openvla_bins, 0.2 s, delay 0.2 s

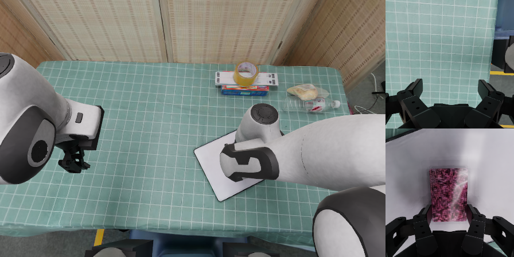R 181 92 866, 0 40 92, -99 12 -5, 53. L -272 54 590, -1 41 91, -3 91 -41, 85. Camera 863, 0 -39 -92

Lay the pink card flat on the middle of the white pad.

128 129 130 128 128 128 114 128 128 128 128 128 128 255
